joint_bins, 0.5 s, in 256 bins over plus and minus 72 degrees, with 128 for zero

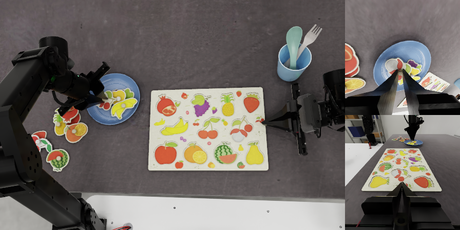R joints 8 107 42 -14 -65 -77, 263 -112 28, -3 91 -41, 100 3 -1, 0. L joints 10 104 67 -50 18 -27, 330 308 34, 10 -30 -95, 60 -74 30, 11. Camera -3 1 842, 33 14 -93, 4 -99 -13

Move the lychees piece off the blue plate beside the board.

128 128 128 128 128 128 0 126 126 133 120 122 126 0
